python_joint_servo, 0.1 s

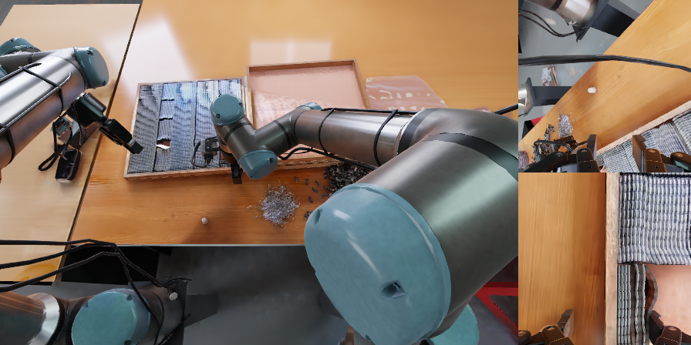R joints 121 -63 109 -135 -90 118, 413 98 13, 0 0 -100, 100 5 0, 76. L joints 99 -76 103 -85 -122 50, 408 364 167, -37 -60 -71, 37 61 -70, 42. Camera 48 24 787, 42 1 -91, -1 -100 -2
right.servo_j([2.117, -1.108, 1.900, -2.360, -1.565, 2.063])
right.gripper.move(0.076)
left.servo_j([1.722, -1.325, 1.804, -1.476, -2.135, 0.878])
left.gripper.move(0.042)

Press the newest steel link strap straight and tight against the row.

right.servo_j([2.137, -1.083, 1.854, -2.341, -1.564, 2.081])
